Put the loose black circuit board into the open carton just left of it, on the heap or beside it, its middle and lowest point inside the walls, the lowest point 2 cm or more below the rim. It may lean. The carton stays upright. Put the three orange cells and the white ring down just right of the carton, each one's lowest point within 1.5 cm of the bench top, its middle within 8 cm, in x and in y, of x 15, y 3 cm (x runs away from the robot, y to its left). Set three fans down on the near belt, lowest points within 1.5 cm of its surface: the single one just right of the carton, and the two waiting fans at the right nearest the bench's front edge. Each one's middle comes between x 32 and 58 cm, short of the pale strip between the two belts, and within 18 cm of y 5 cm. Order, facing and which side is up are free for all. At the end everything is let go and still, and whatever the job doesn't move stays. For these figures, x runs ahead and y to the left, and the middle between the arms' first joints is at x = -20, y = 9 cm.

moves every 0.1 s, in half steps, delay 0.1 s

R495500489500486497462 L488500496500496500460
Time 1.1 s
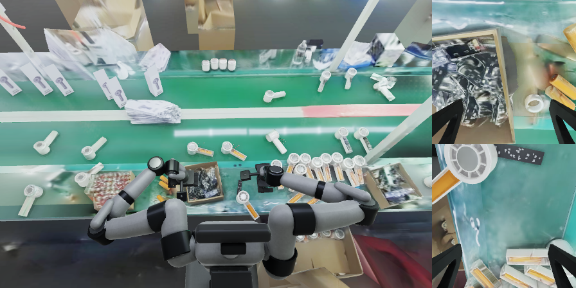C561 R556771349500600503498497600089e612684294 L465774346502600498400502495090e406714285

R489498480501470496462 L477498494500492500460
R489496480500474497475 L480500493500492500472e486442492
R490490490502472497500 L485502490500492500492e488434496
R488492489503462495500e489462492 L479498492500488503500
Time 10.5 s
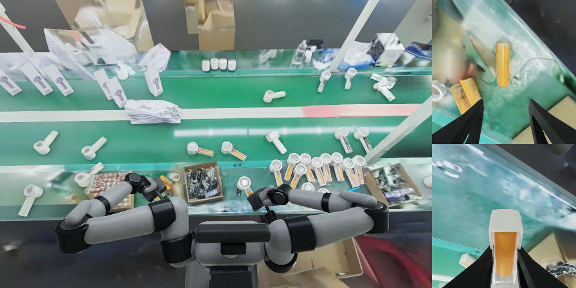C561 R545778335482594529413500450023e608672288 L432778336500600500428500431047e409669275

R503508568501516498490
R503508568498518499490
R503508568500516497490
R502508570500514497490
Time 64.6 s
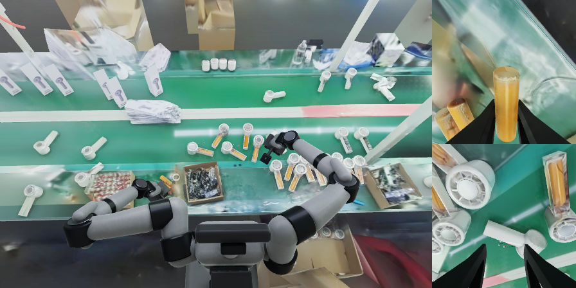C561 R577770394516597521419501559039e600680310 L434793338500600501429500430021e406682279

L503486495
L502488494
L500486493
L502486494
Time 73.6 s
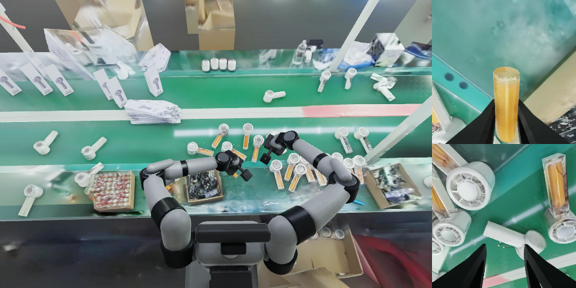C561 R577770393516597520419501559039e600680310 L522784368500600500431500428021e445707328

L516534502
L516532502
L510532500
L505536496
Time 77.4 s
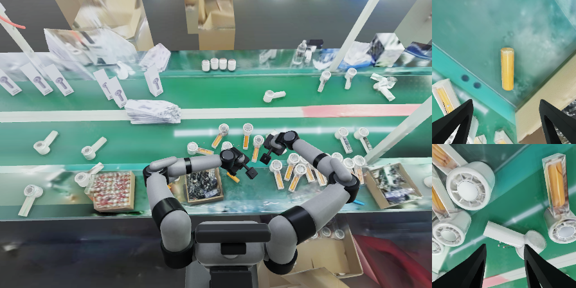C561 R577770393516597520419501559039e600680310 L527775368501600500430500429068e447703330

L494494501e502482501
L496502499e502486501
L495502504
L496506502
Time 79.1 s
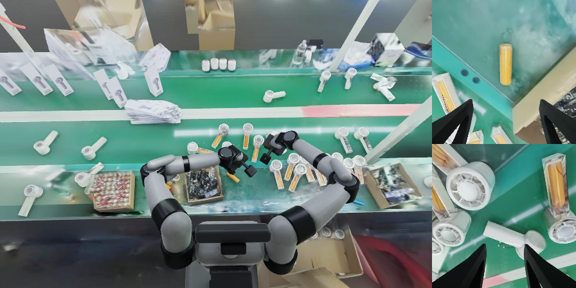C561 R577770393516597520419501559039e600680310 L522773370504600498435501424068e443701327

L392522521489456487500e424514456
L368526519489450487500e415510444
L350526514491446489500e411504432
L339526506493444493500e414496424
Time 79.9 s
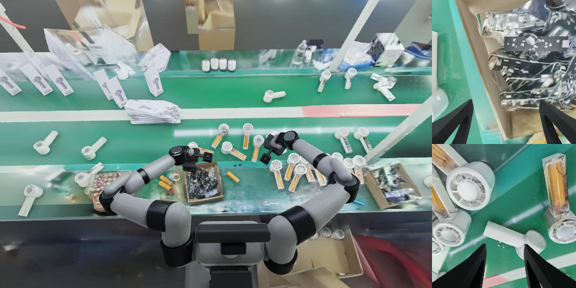C561 R577770393516597520419501559039e600680310 L468778373518598499497500400068e415699304

L383508471498466506500e466472444
L413504475498476506500e478478458
L447504482499486504500e489486475
L477504491499492502500e495494489
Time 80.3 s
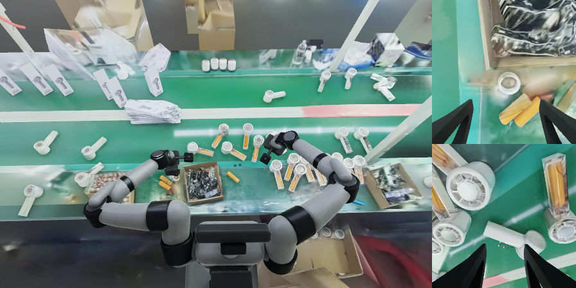C561 R577770393516597520419501559039e600680310 L450778369514599502514500401068e410694295

L493506495
L497504498
L497504498
L497504498
L498504499
L498504499
L497504498
L497504498
L497504498
L497504498
L497504498
L498504499
L498504499
L497516498
L495528497
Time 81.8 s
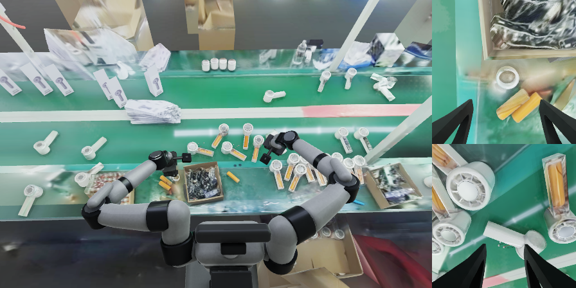C561 R577770393516597520419501559039e600680310 L450778369514599502515499401068e409694295

L493536495
L493538495
L498536496
L498536496
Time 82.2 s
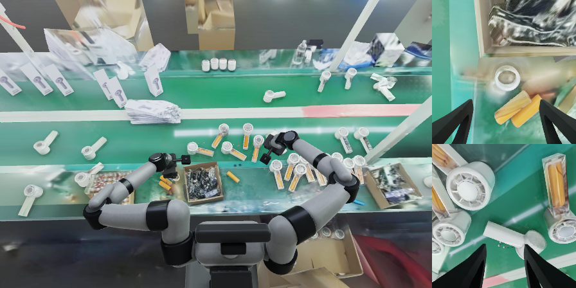C561 R577770393516597520419501559039e600680310 L448784369514599502517500401068e409696295

L496538495
L497536493
L500538493
L501538496
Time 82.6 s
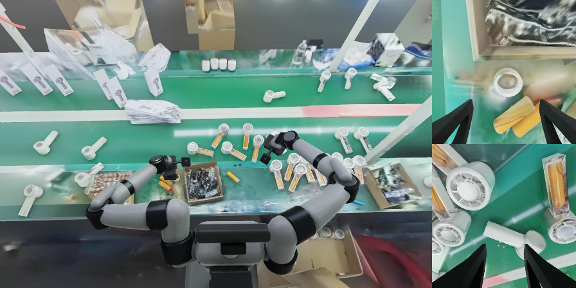C561 R577770393516597520419501559039e600680310 L448789368513599502517500401068e410700295

L501540496
L502540494
L500540493
L502540494
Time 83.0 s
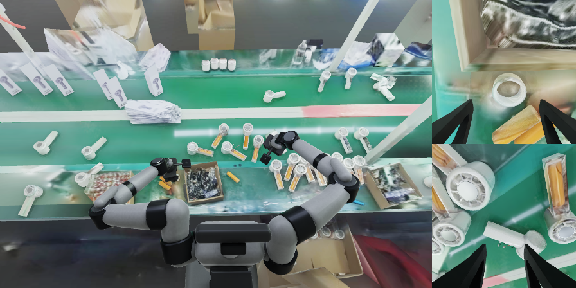C561 R577770393516597520419501559039e600680310 L448795368514599502517500401068e410703296

L499540494
L502536494
L502524494500502500460
L501514496500502500460
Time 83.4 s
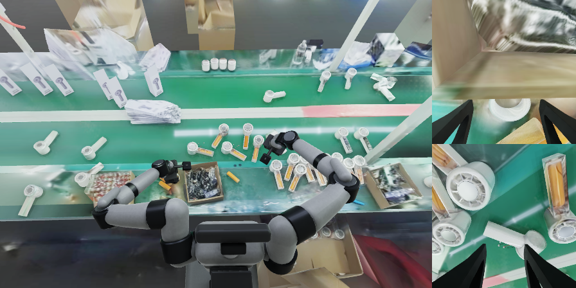C561 R577770393516597520419501559039e600680310 L448800368514599502516500401055e411706297

L501508496500500500460
L498508496499500502463
L498508496499500502463
L499508494499500502463
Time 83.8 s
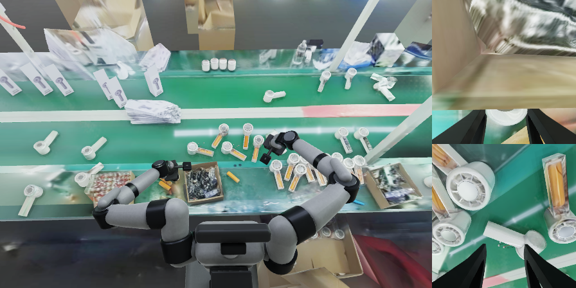C561 R577770393516597520419501559039e600680310 L448800369514599502516500401039e411707297

L499496494
L499484494
L501474496
L498468496
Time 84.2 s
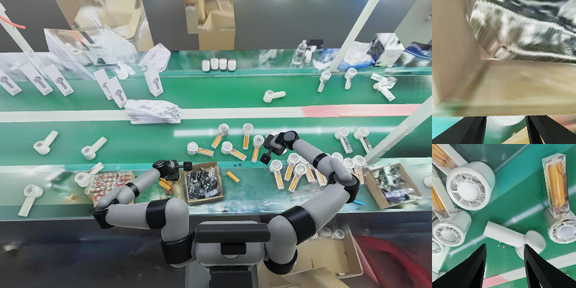C561 R577770393516597520419501559039e600680310 L450798369514599503515501401039e411706297

L493472495
L495476494
L496476495
L496472495
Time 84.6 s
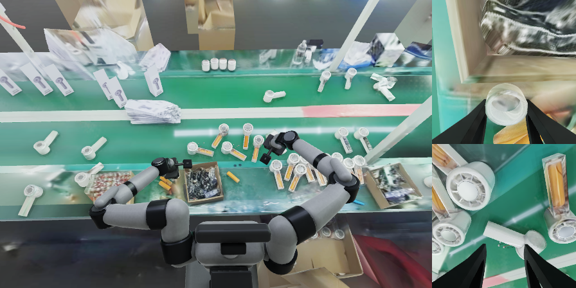C561 R577770393516597520419501559039e600680310 L449792369514599503515501401039e410702296

L495470497
L495470497
L495470497
L497474498
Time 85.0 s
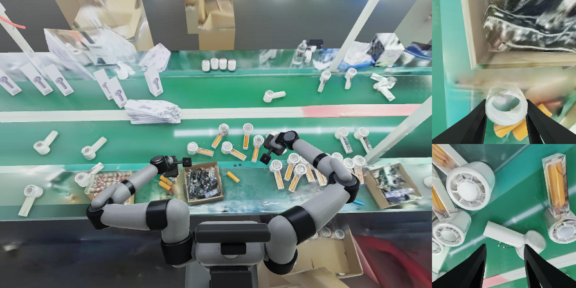C561 R577770393516597520419501559039e600680310 L449787368514599502515500401039e409698295

L497472498
L497472498
L497468498
L496468499
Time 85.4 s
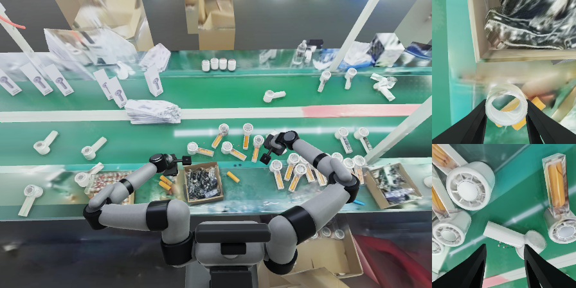C561 R577770393516597520419501559039e600680310 L449782368514599502515500401039e409695294

L494466501
L494470501
L496482499
L496494499
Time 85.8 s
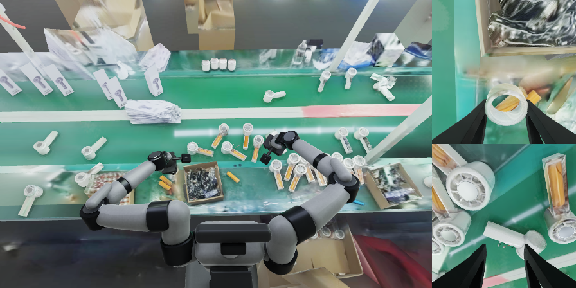C561 R577770393516597520419501559039e600680310 L449776368514599502515500401039e409692293

hold
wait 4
L506498502501500498490e502500501
L527500507501502496490e505506511
L558502514501508491490e513514526
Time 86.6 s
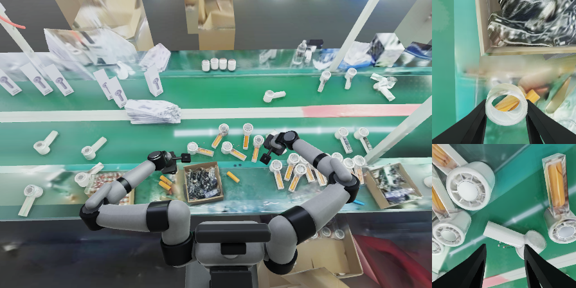C561 R577770393516597520419501559039e600680310 L449776368514599502516500401039e410692295

L595506518499512487490e522522542
L625508518499516484490e531526556
L645500520502520484490e543522567
L660494516503524485490e554516575
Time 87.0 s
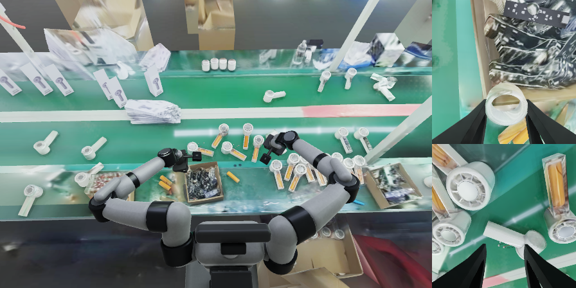C561 R577770393516597520419501559039e600680310 L471777371524597499506497400039e415695304

L670492506501528488490e566510579
L674490493500532493490e580502581
L670490481502536497490e589494578
L658490470505536503490e595484570
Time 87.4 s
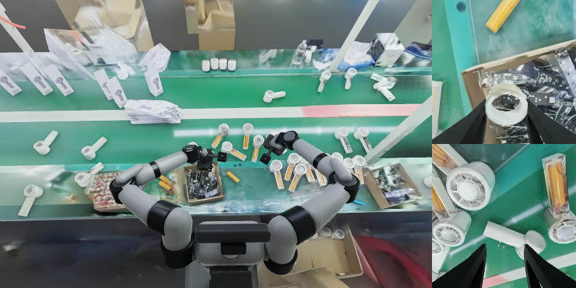C561 R577770393516597520419501559039e600680310 L503776370528596493485497401039e429696318

L643494464507534507490e601478562
L625498462507534510490e601472552
L604502461507532510490e595470538
L582504465509528511490e585472529
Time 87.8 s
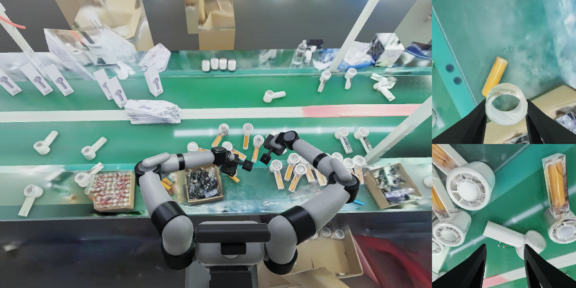C561 R577770393516597520419501559039e600680310 L528776362520597490464498407039e447692329

L562504471509524511490e572476519
L543504477507516510490e555482512
L524506487505510506490e535488505
L508506496503504502490e516496502
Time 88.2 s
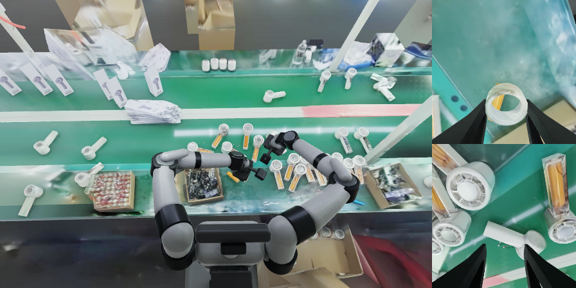C561 R577770393516597520419501559039e600680310 L537776357513599492453499412039e458688332

L502504501
L499504502
L500504500
L499504502
L500504500
L500504500
L500504500
L500504500
L500504500
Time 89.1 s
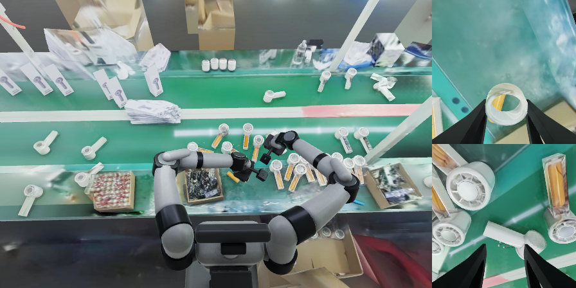C561 R577770393516597520419501559039e600680310 L537776357513599493453500412039e459688332

L500504500
hold
hold
hold
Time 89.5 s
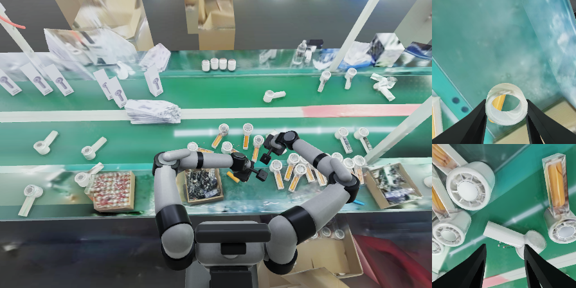C561 R577770393516597520419501559039e600680310 L537777357513599493453500412039e459688332

L500512500
L500526500
L500532500
L503534495
L503532495
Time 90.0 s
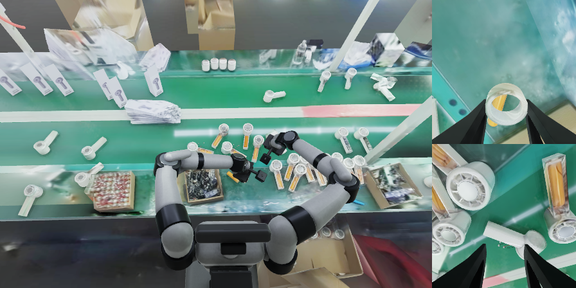C561 R577770393516597520419501559039e600680310 L537781358512599493454500411039e460691332

L502532497
L502534497
L504534498
L505522496
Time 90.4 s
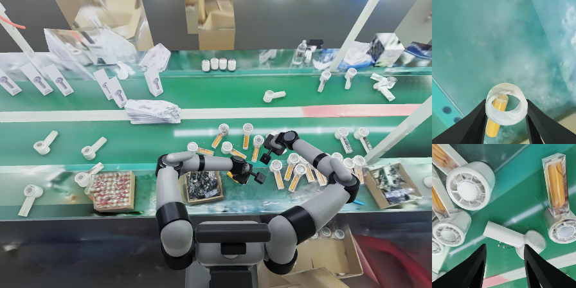C561 R577770393516597520419501559039e600680310 L536788358512599493454500411039e461694333

L505520496
L504526498
L501534496
L501534496
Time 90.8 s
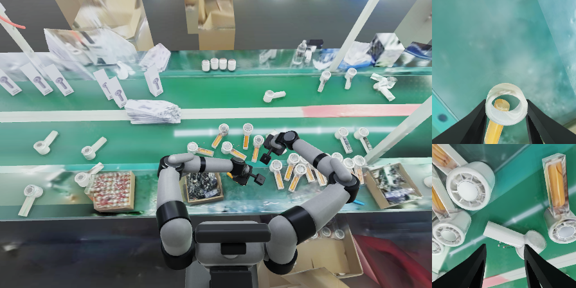C561 R577770393516597520419501559039e600680310 L536792358512599493454499411039e462697333

L504532498
L505532496
L503534495
L503532495
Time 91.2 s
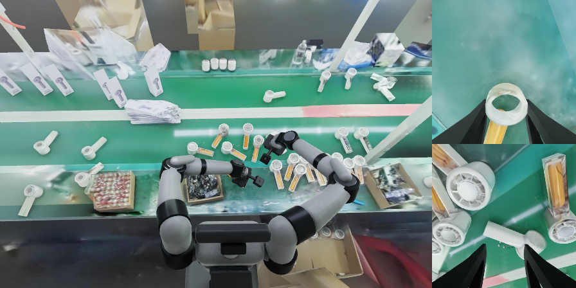C561 R577770393516597520419501559039e600680310 L537798358512599493454499411039e463701333

L502522497
L503510495500502500517
L504502498500502500517
L504502498500502500516
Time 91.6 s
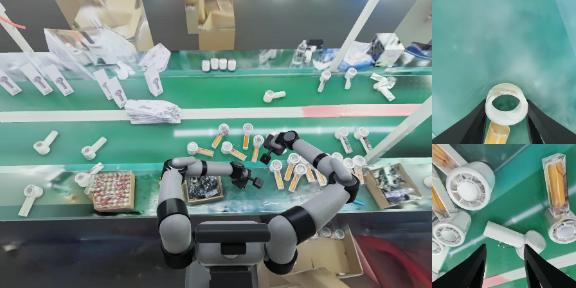C561 R577770393516597520419501559039e600680310 L537800358512599493453499412051e464703333

hold
hold
hold
hold
L500490497
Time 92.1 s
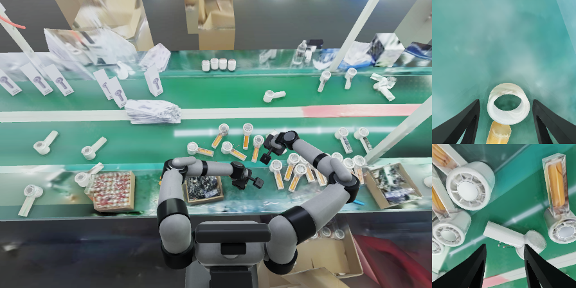C561 R577770393516597520419501559039e600680310 L537801358512599494453500412054e464703333

L500478497
L502468497
L500464500
L494464505
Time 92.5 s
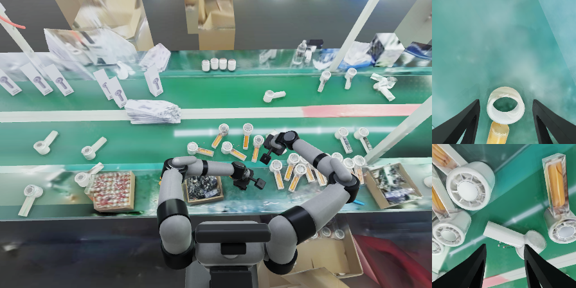C561 R577770393516597520419501559039e600680310 L538797356512599493451500413054e464701333

L495462507
L499464504
L499464504
L498474503
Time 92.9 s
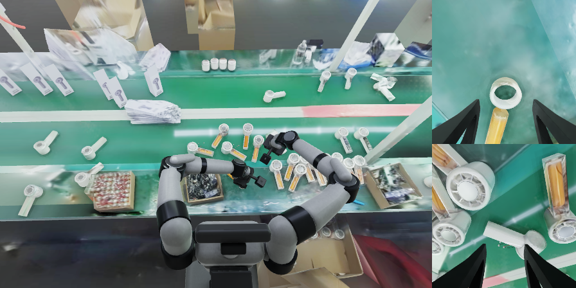C561 R577770393516597520419501559039e600680310 L538791357512599493451500413054e462697333

L498472503500498500493
L496470502500498500493
L499462504
L499462504
